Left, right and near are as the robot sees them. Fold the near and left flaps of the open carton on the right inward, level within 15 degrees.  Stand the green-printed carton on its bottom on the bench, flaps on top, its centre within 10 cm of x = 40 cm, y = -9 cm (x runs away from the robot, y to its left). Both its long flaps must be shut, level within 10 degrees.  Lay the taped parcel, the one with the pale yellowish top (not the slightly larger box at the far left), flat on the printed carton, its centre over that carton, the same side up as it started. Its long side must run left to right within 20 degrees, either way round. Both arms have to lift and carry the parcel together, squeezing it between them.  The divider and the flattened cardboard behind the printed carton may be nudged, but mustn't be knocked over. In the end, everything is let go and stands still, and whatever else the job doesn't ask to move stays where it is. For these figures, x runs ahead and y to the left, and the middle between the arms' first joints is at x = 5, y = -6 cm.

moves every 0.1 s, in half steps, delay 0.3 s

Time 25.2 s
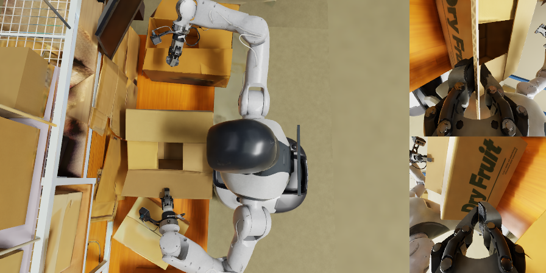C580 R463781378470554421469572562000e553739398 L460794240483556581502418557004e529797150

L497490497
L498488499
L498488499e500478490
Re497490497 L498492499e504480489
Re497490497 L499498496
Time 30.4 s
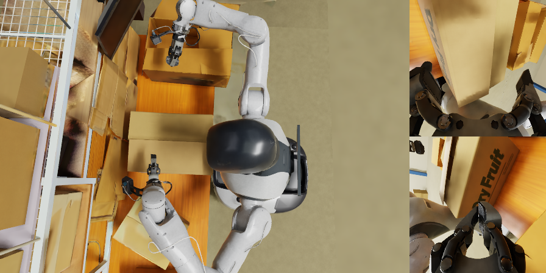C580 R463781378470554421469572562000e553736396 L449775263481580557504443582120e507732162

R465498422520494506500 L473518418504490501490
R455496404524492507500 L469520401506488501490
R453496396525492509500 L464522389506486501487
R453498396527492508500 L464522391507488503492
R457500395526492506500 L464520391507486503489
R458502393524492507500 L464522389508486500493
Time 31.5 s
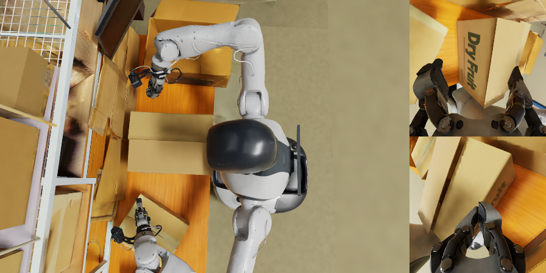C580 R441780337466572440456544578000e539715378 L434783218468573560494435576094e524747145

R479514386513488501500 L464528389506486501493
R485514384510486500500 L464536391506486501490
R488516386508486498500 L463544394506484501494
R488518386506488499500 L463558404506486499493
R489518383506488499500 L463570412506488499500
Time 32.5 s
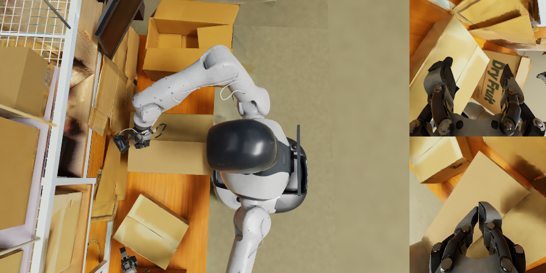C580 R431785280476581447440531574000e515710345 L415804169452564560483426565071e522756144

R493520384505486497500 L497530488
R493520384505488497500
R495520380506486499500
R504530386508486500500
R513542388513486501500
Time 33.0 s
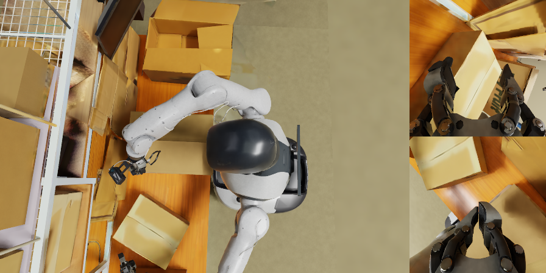C580 R429789252483584449433528569000e505717325 L409819161449562559479424562071e514762148

R534562410520484506500
R549578427523484511500
R563588454527486512500e513514458
R571592471530486514500e500514484
R580590473525484511500
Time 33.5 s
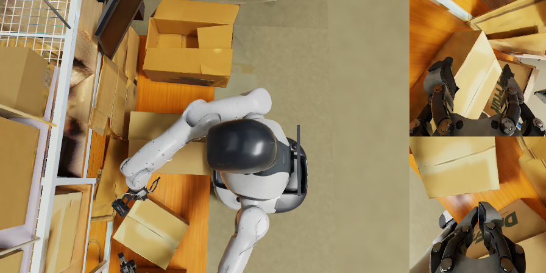C580 R432799227486589457425519563000e500730305 L409819161450563560479424562071e514762148

R580590475525486511500
R579592477527486512500
R586592474525486509500
R561558480512492499500
R536524485501496494500
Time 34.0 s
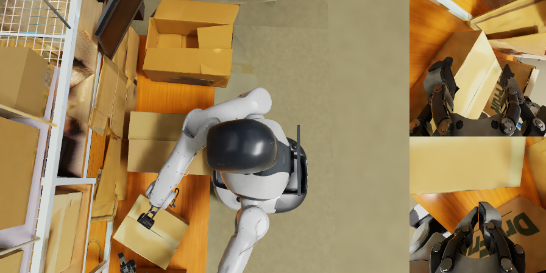C580 R446821222475595480418490556000e499735299 L409819161450563560479424562071e514762148

hold
hold
hold
hold
hold
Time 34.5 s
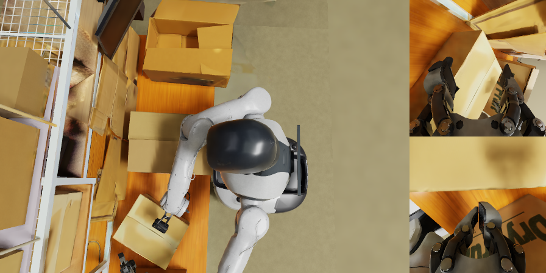C580 R456831219474596486415484551000e495746298 L409819161450563560479424562071e513762148

hold
R498512500 L500514500
R498524499496500501500 L500526502
R500544498494500501500 L503546503
R500558502494498501500 L503558505
R502562501494498501500e482546512 L506564507
R500560502496500501500e484548510 L506558509500498500500
R500550490 L509546512
R494540485 L514538517
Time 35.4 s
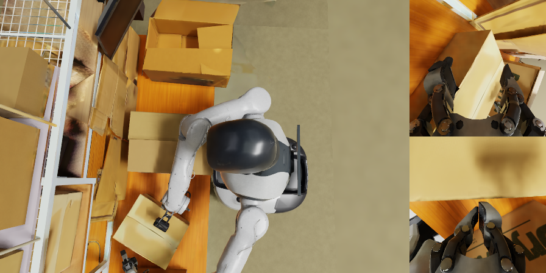C580 R455839218472594482415484551000e493751299 L409828162449562560480424562071e512765149

R495520489 L510520508
R499508494 L509510502
R499500496 L507508504
L507508503
L507508503
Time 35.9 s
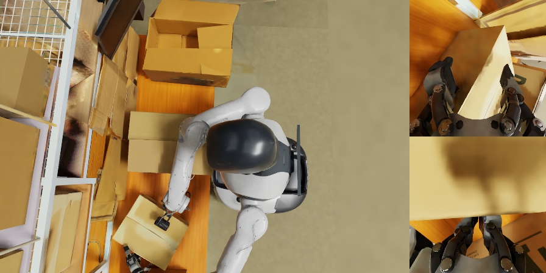C580 R454848217472594481415485551000e491759299 L410835164448561559480424561071e513767149

L506508501
L504506501
L504506501
L505506503
L505504503
L502504501
L502504501
L502502501
R499500494 L504502507
R495500487 L509502514
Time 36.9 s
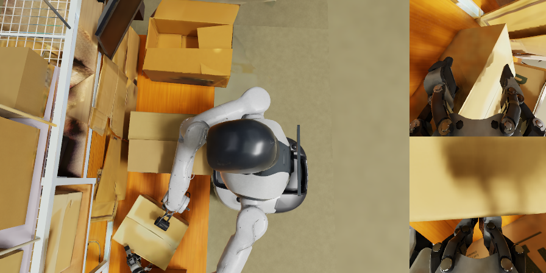C580 R454848217472594481415485551000e491759298 L411836164448562559480424561071e513767149

R492500485 L512502518
R494498483 L513504522
R495496487 L512504524501504498500
R495496489494500501500 L510504524503506497500
R496496491 L508504525503508497500
R496496493 L508504525503508497500
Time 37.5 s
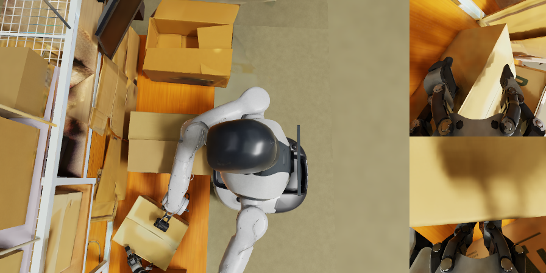C580 R453849216473595483415485551000e491763298 L411836163446562557479425562071e515766147

R496496493 L506504525503506497500
R496496493 L506504525503506497500
R496496493 L508504525503506497500
R496496493 L506504525503506497500
R496494493 L505504523503506497500
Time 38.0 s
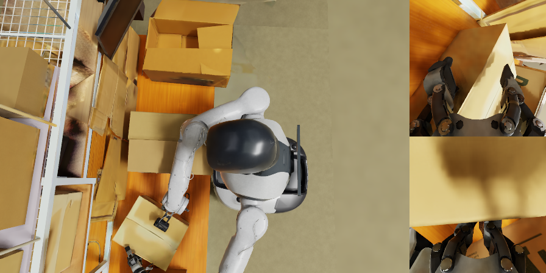C580 R453849216473594481415486551000e491764299 L412836163446562557479425562072e516766147

R496494491 L505504523503506497500
R496490491 L508498525503506497500
R496484491 L508494525503506497500
R496472491e503474497 L506480525503506497500
R493460489e503466497 L504468524504506499500
R485440489495498505500 L499444523504506501500
R485426489495500505500 L500428525504506501500
R488442491495500503500 L498444527505506503500
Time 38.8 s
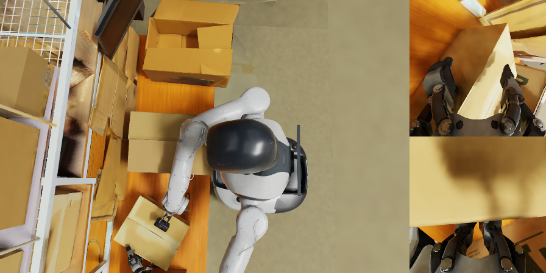C580 R455847216474595482415487551000e491762299 L413835163448564557477425562072e516765147

R489470490495500503500 L498472527505506503500
R492486492 L502490528504506501500
R491486490 L502492526504506501500
R491486490 L500490527504506501500
R491486490 L500490527504506501500
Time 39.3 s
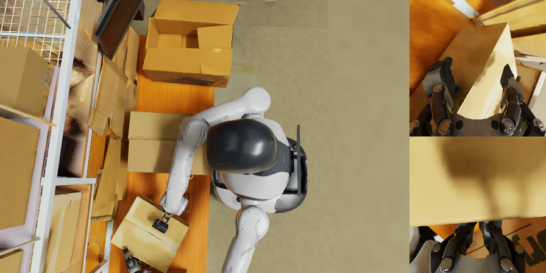C580 R454839216474595482415486550000e491756300 L413827163447563557477425562072e519762145

R491486490 L500490527504506501500
R489486488 L500490527504506501500
R489486488 L500490527504506501500
R489486488 L500490527504506501500
R491486488 L500490527504506501500
R491486488 L500490527504506501500
R492440492494502501500 L499446529504508501500
R494396493494504499500 L498400533504508501500
R490370494492504502500 L493368539505508505500
R491370498492504500500 L495368542505510505500
R494370499490504500500e523422517 L498370546505512505500
R492370500490504500500e530418514 L496370546503510505500
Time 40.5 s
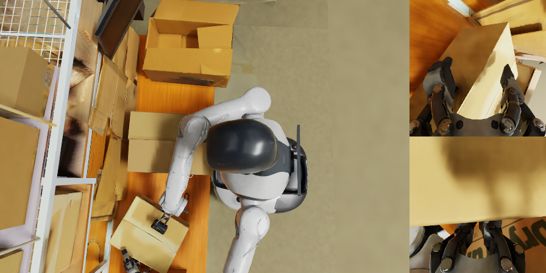C580 R455828217476595482415488551000e492750301 L413817164449564557476426563072e520760145

R483370506493504504500 L496368544503510503500
R481370508492506502500 L496368546505510503500e482484510
R485370506490504500500 L494368546505510505500e477482514
R487372507490504500500e544436502 L495370548505510505500
R489378515487506499500e546430512 L497376558505510503500
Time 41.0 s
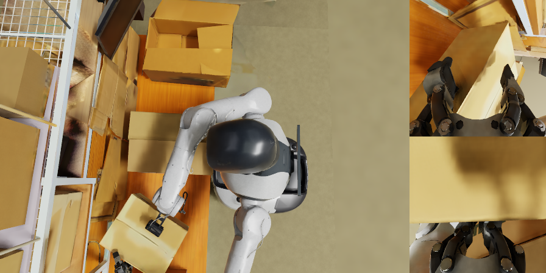C580 R457800220480596480416493554000e497734305 L412789169450565558478426564072e521754145

R481380531487508505500 L496374569505510505500
R483422533489506505500 L501416567505512503500
R492462527490504502500e520466532 L506454560505510503500
R499484521494502499500e520470524 L509478555504510501500
R491482525495504503500 L509476555505510503500
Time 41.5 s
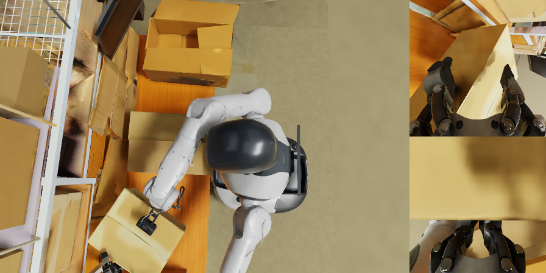C580 R456775225483595475417500556000e504722309 L410764176451564559480425564072e515748149

R491482523494504501500 L508476553504508501500
R495484522494502499500 L509476555504508501500
R495484522494502499500e516480525 L509474557505508503500
R495486515494502501500e519478518 L510474553505508503500
R492486516495504505500 L510476551505508503500
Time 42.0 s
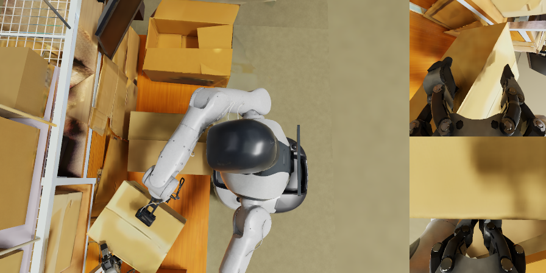C580 R457772232484595473418503558000e507716316 L410762184453564560481426564072e514747150

R494486518493502504500 L510476553507508503500
R494484520492502502500 L513476556507508503500
R494484520492502502500 L513478556504508501500
R494484520490502502500 L513480556504508501500
R494484520490502502500e519482528 L512478559504510501500
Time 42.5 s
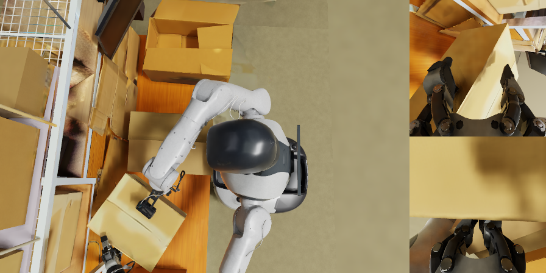C580 R458772239486595473419505558000e509713322 L410761191452564561482425564072e514747150

R494486520493504504500e520482524 L514478560504510501500
R492486516495504505500 L513480555504508501500
R493486516493502504500 L515480554505508503500
R494484518493502504500 L514480558507510503500
R494484520493502504500 L516480560506510501500
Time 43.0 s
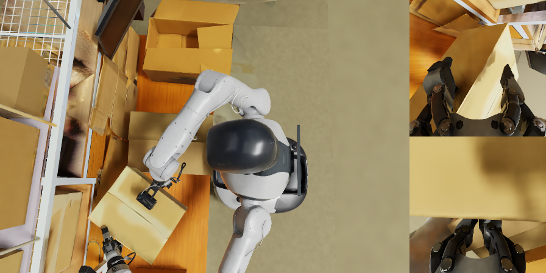C580 R459772245486595471420507559000e511710329 L411761198453564561482426565072e514747150

R494484518493502504500 L516482558504510499500
R494486520492502502500 L516480560504510501500
R494486520493502504500 L514480560504510501500
R494486520493502504500e518490525 L517480562504510501500
R493484514493502504500 L517482556504508501500
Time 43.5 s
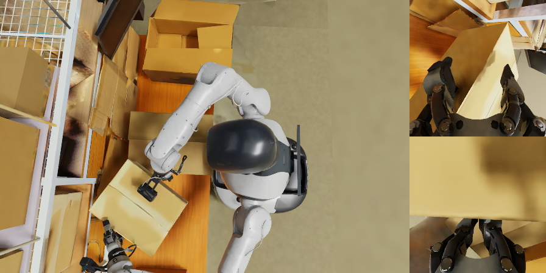C580 R460771252487594469420508560000e513709335 L411760206453564561483426565072e513746151

R493484514493504504500 L517482556506510501500
R495484515493502504500 L518482558506510501500
R496486517492502502500 L518482561504510501500
R496486517492502502500 L518482561504510499500
R496486517493502504500 L518482561504510499500
